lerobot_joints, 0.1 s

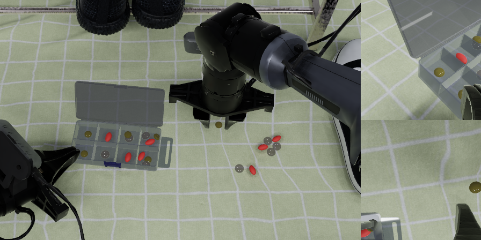R joints 34 118 -84 -1 60 43, 327 -78 39, -3 -2 -100, -12 -99 3, 23. L joints -6 112 -10 40 -70 5, 270 144 31, 61 -65 -45, -72 -69 1, 0. Camera 12 -1 714, 42 -3 -91, -1 -100 2
{"right_j1.pos": 34.4, "right_j2.pos": 118.4, "right_j3.pos": -83.7, "right_j4.pos": -1.0, "right_j5.pos": 60.3, "right_j6.pos": 42.7, "right_grip.pos": 23, "left_j1.pos": -6.2, "left_j2.pos": 112.0, "left_j3.pos": -10.3, "left_j4.pos": 39.6, "left_j5.pos": -70.0, "left_j6.pos": 4.6, "left_grip.pos": 0}

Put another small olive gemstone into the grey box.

{"right_j1.pos": 33.8, "right_j2.pos": 118.7, "right_j3.pos": -82.0, "right_j4.pos": -1.4, "right_j5.pos": 57.3, "right_j6.pos": 41.9, "right_grip.pos": 24, "left_j1.pos": -6.6, "left_j2.pos": 113.4, "left_j3.pos": -10.7, "left_j4.pos": 38.3, "left_j5.pos": -69.8, "left_j6.pos": 5.2, "left_grip.pos": 0}
